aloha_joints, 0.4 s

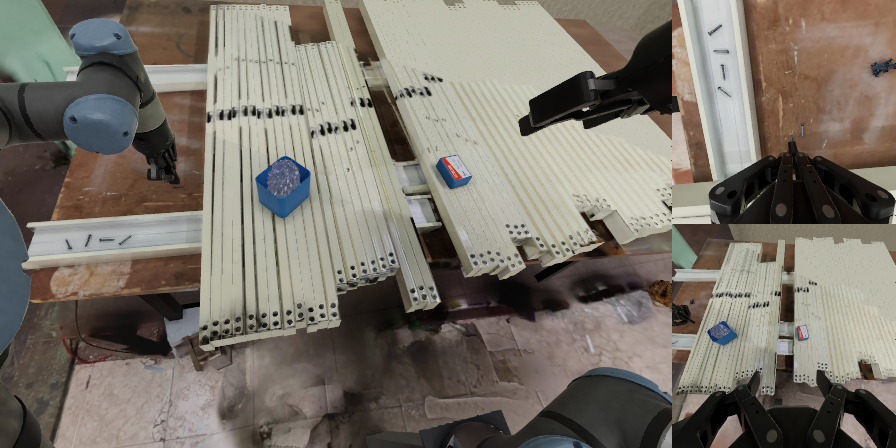R joints -72 -54 -111 -78 81 15, 375 -367 418, 46 -1 -89, 1 -100 2, 87. L joints -89 -120 -91 -59 90 -82, 650 183 66, 0 0 -100, 99 -14 0, 3. Camera 131 -21 657, 50 -19 -84, -20 -97 10
[-1.559, -2.099, -1.590, -1.025, 1.565, -1.424, 0.03, -1.248, -0.942, -1.945, -1.369, 1.419, 0.266, 0.99]

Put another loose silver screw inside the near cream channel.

[-1.515, -1.894, -1.948, -0.877, 1.567, -1.380, 0.00, -1.248, -0.942, -1.945, -1.369, 1.419, 0.266, 0.99]
